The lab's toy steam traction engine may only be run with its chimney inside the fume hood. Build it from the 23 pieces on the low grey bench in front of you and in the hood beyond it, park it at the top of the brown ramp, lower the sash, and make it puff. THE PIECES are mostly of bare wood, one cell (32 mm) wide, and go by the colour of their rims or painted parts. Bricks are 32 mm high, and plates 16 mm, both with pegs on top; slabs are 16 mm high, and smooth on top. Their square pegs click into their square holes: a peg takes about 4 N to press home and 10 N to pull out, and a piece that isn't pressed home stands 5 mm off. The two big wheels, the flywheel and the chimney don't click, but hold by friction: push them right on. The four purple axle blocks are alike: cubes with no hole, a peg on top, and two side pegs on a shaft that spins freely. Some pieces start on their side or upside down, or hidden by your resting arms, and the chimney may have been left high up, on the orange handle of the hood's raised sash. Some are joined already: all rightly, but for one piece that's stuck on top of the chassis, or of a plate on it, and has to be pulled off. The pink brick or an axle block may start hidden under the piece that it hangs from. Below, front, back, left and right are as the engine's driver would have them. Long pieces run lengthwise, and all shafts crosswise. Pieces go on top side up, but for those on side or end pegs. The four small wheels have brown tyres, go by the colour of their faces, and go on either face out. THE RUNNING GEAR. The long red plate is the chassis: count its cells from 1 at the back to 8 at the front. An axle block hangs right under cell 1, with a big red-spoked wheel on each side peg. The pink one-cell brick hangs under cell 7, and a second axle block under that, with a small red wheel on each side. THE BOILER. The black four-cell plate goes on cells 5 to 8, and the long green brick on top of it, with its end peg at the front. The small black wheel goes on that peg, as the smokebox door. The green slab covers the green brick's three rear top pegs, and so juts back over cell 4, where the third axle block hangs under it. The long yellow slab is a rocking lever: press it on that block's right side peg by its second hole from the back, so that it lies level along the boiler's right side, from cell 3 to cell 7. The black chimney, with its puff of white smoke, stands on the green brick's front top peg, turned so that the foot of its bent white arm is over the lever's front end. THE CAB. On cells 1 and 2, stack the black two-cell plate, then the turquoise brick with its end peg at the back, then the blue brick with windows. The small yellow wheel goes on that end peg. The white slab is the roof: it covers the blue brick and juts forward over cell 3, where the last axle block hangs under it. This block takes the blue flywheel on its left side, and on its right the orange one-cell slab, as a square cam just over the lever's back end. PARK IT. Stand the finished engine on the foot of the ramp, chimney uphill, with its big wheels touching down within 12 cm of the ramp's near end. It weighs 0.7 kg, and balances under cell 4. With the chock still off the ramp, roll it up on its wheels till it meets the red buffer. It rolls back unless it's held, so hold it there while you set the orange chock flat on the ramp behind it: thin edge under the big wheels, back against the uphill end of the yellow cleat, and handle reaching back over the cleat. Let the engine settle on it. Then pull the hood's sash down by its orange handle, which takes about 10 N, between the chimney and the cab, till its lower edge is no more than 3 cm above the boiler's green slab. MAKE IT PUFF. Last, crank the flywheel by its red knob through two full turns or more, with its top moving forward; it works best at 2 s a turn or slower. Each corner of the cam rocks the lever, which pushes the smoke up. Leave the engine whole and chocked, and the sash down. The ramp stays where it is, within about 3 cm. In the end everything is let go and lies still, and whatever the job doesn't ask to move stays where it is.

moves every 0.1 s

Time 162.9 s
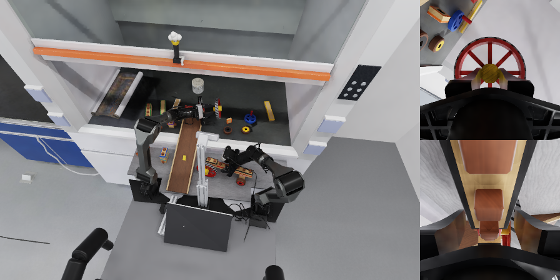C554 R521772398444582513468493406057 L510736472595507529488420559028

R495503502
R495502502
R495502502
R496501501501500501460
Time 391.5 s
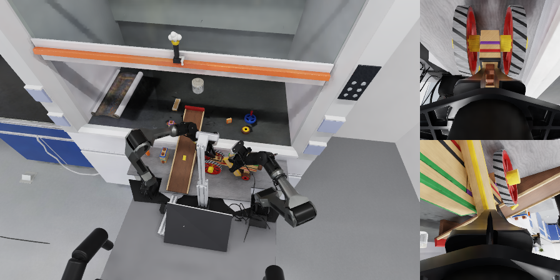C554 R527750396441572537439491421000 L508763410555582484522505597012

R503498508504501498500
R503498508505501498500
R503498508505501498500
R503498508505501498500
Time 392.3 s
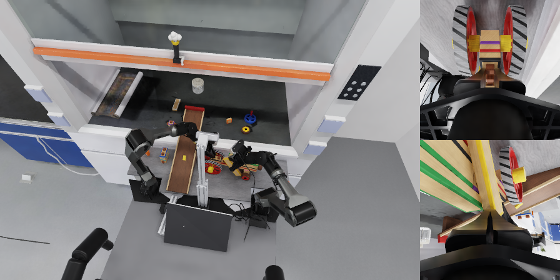C554 R528749398442571540438494422000 L508763410555582484522505597012

hold
hold
hold
R500502498 L502499499500500499490
R500503496498500500500 L505497498
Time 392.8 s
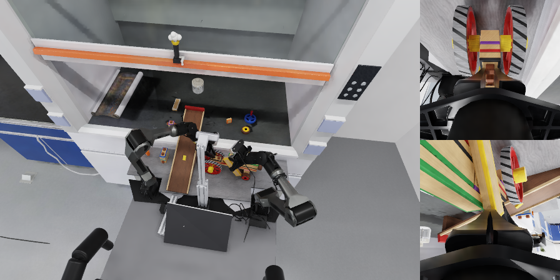C554 R528750398443571540438495421000 L508763410555582484522505597012

R500504495497499500500 L507496498499499498490
R500505494496499500500 L510494498499499497490
R501506493497499500500 L512494497
R501506493496499500500 L514495497
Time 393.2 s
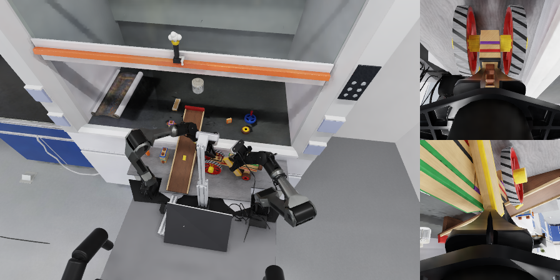C554 R528750398443572540438495421000 L509763410555582484522504597013

R502507493496499500500 L515495496
R503508492496499500500 L516495496
R503508492497499500500 L516495496
R503508492497499500500 L517495496
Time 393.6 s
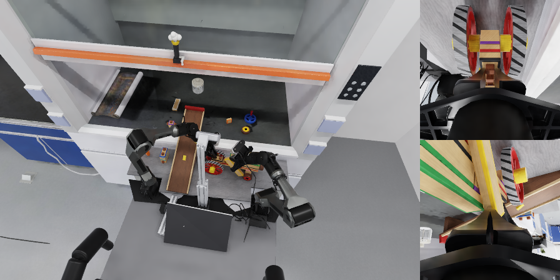C554 R529750398443572541438496421000 L510763409555582484522504598013

R503508492496499500500 L516496496
R502507492496499501500 L515496496500500499490
R501507493496499501500 L513496497
R500507493496499501500 L512496497
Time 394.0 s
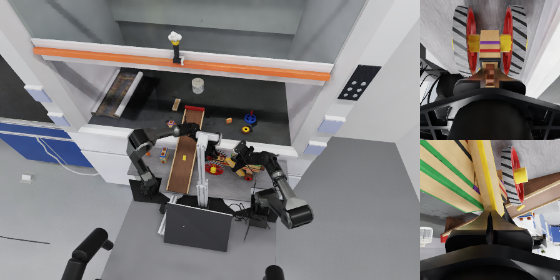C554 R530750398443572541438496421000 L512763409555582484522504597013

R498507493496499501500 L511496497
R498507493496499501500 L510496497
R498507493496499501500 L510496497
R498507493496499501500 L510496497
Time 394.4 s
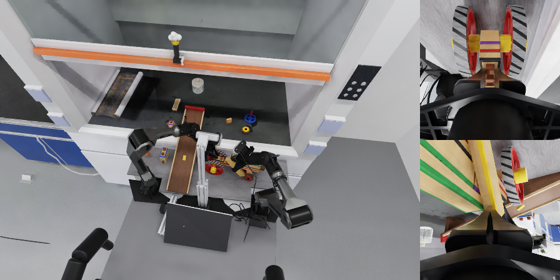C554 R531750398443571541438496421000 L512763409554582484522504597013

R498507493496499500500 L510496497
R498507493496499500500 L510496497
R498507493496499501500 L510496497
R499507494496499500500 L510496496
R499507494496499500500 L510496497
R498507493496499500500 L510496497
R498507493496499500500 L510496497
R499509492495499500500 L513495496499499497490
R499511490494499500500 L515493496499499497490
R500512489494499500500 L517493495499499496490
R501513488493498500500 L518492495499499496490
R502513487493498500500 L519492495499499496490
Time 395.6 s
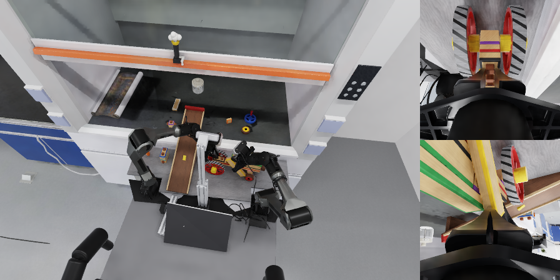C554 R531750398443571541438496422000 L513763409555582484522504597012

R502513487493498500500 L520493495499499497490
R502513488493498500500 L519493495499499497490
R501513488493497500500 L518494495499499497490
R500513489494497500500 L516494496
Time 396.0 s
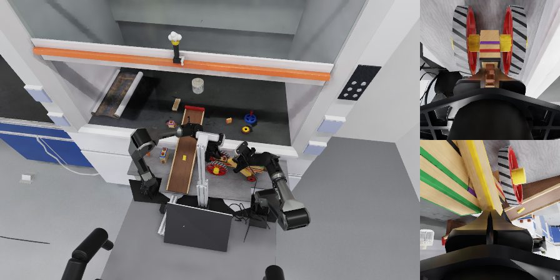C554 R533751397443572540438495422000 L516763408555582484522504597012

R500508492496498500500 L511495497
R500507492496499500500 L510496497499499499490
R501506493496499500500 L510496497
R500506493496499501500 L510496497
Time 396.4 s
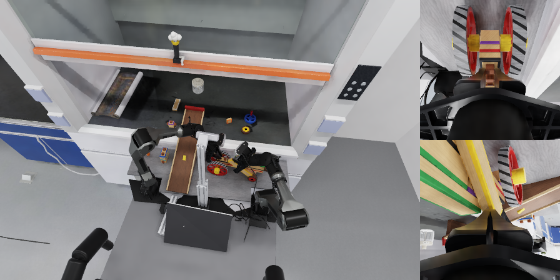C554 R533752397444572540438496421000 L517763408555582484522504597012

R500506493496499501500 L509496497
R499506493496499501500 L508496498
R498506493496499500500 L508496498
R498506493496499500500 L507496498
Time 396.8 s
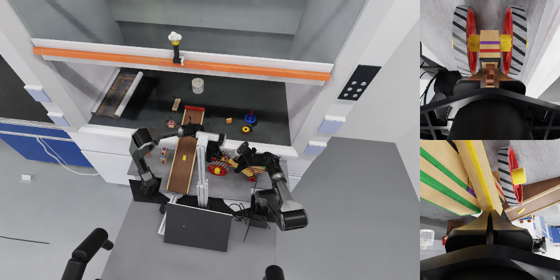C554 R533752397444572540438496421000 L517763408555582484522504597013

R498506493496499501500 L507496498
R498506494496499501500 L507496498
R498506493496499500500 L507496498
R498506493496499501500 L507496498
R498506493496499501500 L507496498
R498506493496499501500 L506496498
R498506493496499501500 L506496498
R498506493496499501500 L507496498
R498506494496499501500 L506496498
R498505494496498500500 L506496498
R498505494496498501500 L505496498
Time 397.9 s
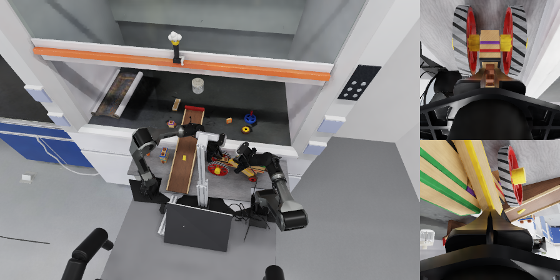C554 R534752397444572540438496422000 L517763408555582484522504597013

R497505494496499501500 L505496498
R497505494496499500500 L505496498
R497505494496499501500 L504497499
R498505495497499500500 L504497499
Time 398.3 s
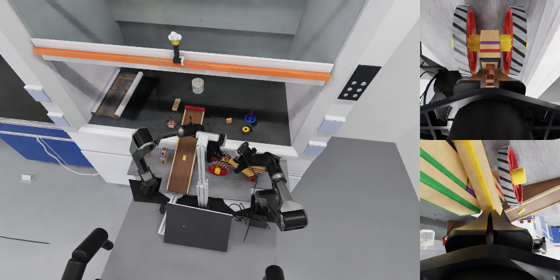C554 R534752397444572540438496422000 L517763408555582484522504597013

R498505495497499500500 L504497499
R498505495497499501500 L504497499
R498505495497499501500 L504497499
R498505495497499500500 L504497499
R497505494496498500500 L504496499
R499506494496499501500 L507496498
R501507493496498500500 L509496498
R502506492496498500500 L510496497
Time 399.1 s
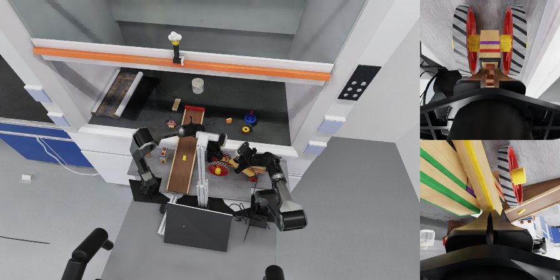C554 R534752396444572540438496421000 L518763408555582484522504597013

R502506492497498501500 L510497497
R502505493497499501500 L508497498
R502498498 L504498499
R501493501502500502500 L501498499500500500490
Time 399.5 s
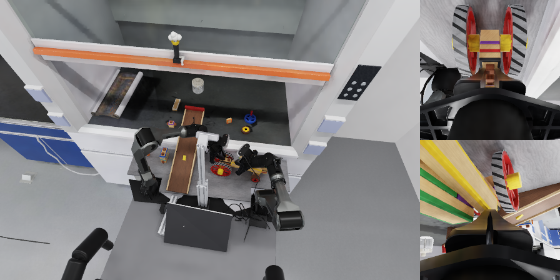C554 R536754395444574537438493421000 L521763407555582484522504597013

R500491503503500502500 L499499500
R499490503503500502500 L498499500
R498489503503500502500 L497500501
R498490502503500502500 L497500501
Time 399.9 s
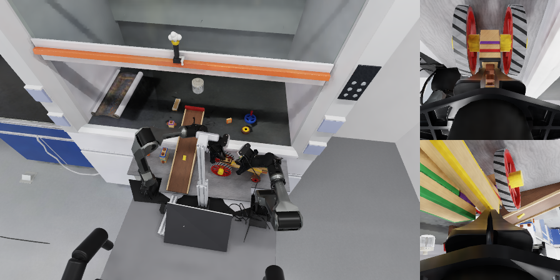C554 R536754395444573538438494422000 L522763407556582484522504598012

R498490502503500501500 L497500501
R498490502 L497500501
R498491502 L497500501
R498491502 L497500500
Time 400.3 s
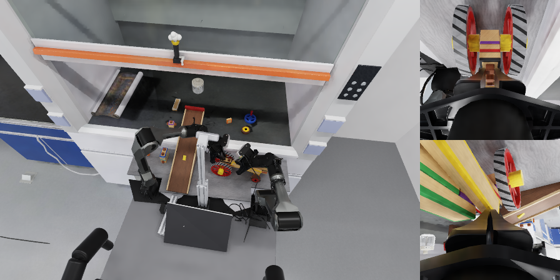C554 R536754395444573539438494422000 L522763407556582484522504598013

R498491502 L497500501
R499492502 L497500501
R499495502 L497500500
R499498500 L498500499
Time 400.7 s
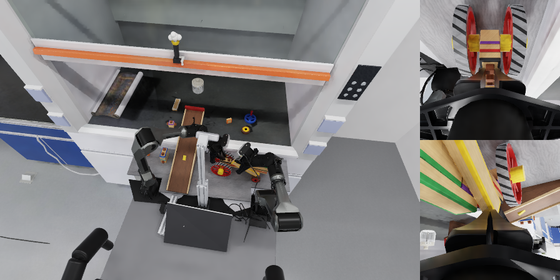C554 R536752396444572540438496421000 L522763407556582484522504598013

L498500499
L498500499
hold
hold
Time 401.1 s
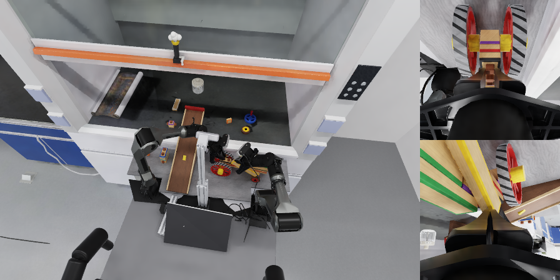C554 R536752396444572541438496422000 L521763407556582484522504598013

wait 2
L500500499500501501516
L500500499500500501516
L500500500500500501512
L502498502
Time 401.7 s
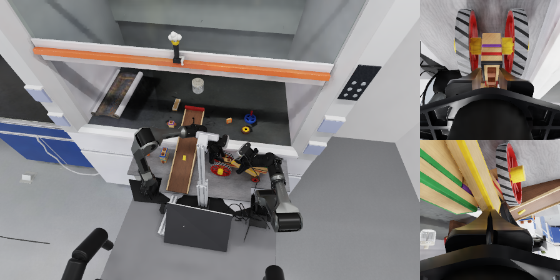C554 R536752396444572541438496422000 L520764406554582484522505597027

L503497502
L503497502
R505490500 L498487503
R509480499 L493478505500500498500
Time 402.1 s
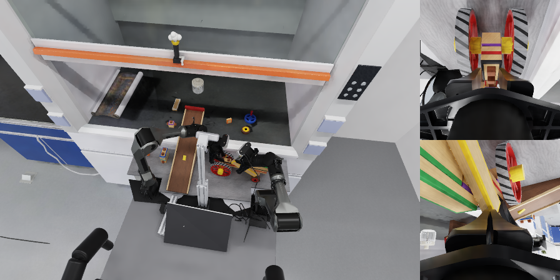C554 R536750396443572540438495422000 L520763407554583483522505597027

R515478510497505498500 L482472508500497499500
R519482522494510496500 L474467512500493500500
R516492521493510496500 L479474510500494500500
R519501527490513495500 L476483512500489502500
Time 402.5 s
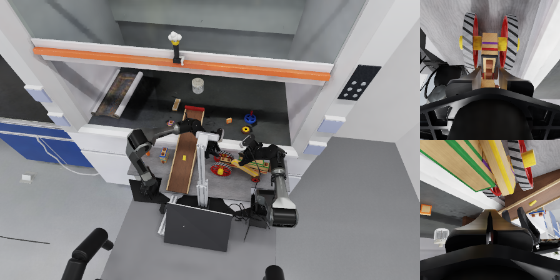C554 R540743401448575542431493428000 L513754410554583486517506598027

R521505533489515495500 L471489515499485504500
R518505529491512495500 L475494513499486503500
R519506532493514495540 L474499512499485504530
R520507536493514493540 L473502512499484504530
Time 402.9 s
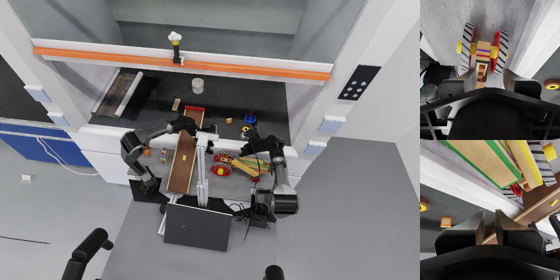C554 R545744410456581539421487440022 L504752413552585494500507600048

R518507533494513494540 L477502511499485504516
R519507536495514493540 L477503512499485503500
R520509539495515492532 L475503512499484503500
R519507538497514492515 L476504512500485503500
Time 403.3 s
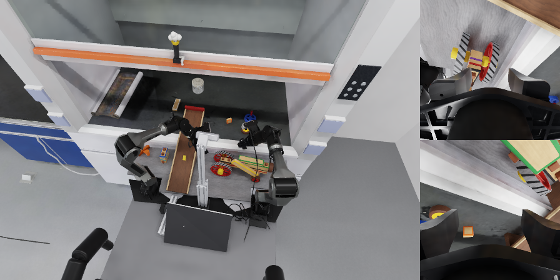C554 R549748422466587536412484455076 L496752416549587501483508598057

R519508539498515492500 L476504512500485503500
R519508541499514492500 L476505512500485503500
R519508543500514492500 L476505512500485503500
R518508544501514491500 L476505511500485503500
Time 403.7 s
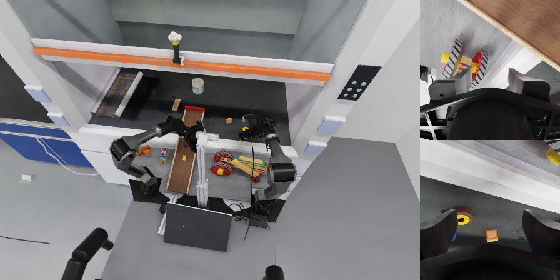C554 R552752434476591535405486471077 L488753419546589508467509594057

R517509545502514491500 L476506511500485503500
R517508545503514491500 L475506511501484503500
R515503533505509492500 L482505509501489502500
R513503533506508492500 L481506509501488502500
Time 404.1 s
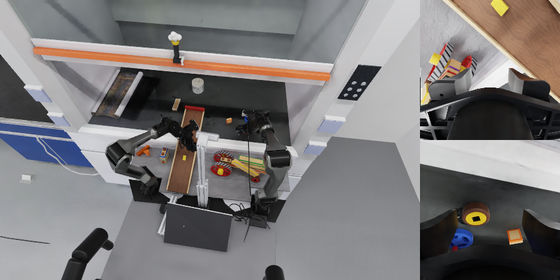C554 R553759446485593534402489486077 L481753420542590514453508588057

R512505536506508491500 L478506510501486502500
R512505538507508491500 L477507510501485502500
R512509534507506492500 L473508512502482503500
R511511529508503493500 L468509512502480503500
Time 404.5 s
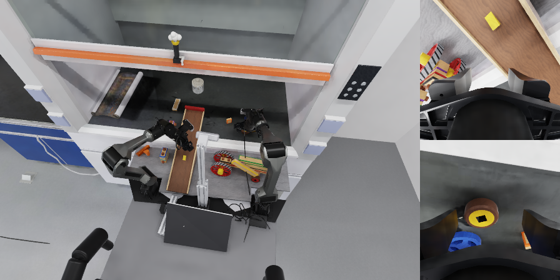C554 R554767455492594534400492496077 L473755421538590520438508578057

R510502521508500494500 L465509513502477503500
R510492514508498494500 L464509513503477502500
R510484509508497494500 L464509512503477502500
R510482507508497494500 L463510512503477502500
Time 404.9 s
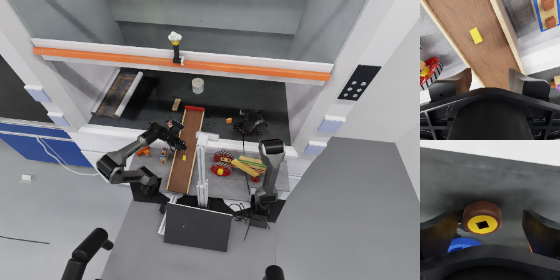C554 R554771458492594534400493498077 L462756423530591530420507559057

R510482507508497494500 L464510511504477502500
R510482507508497494500 L464510511504477502500
R508483505507498495500 L464510510505477502500
R506487503505498496500 L464511510505477502500
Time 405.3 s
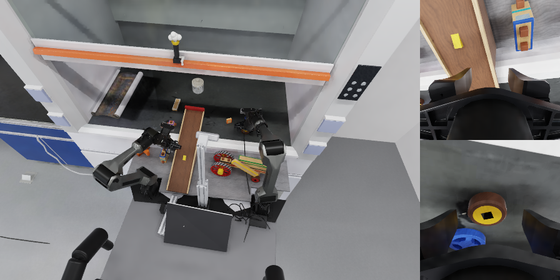C554 R555768459495592538400497496077 L450759423521590539407507536057

R503492501503499498500 L463517506503478503500
R501497501 L463522503502479504500
L471528499499486506500
L479530498498493507500
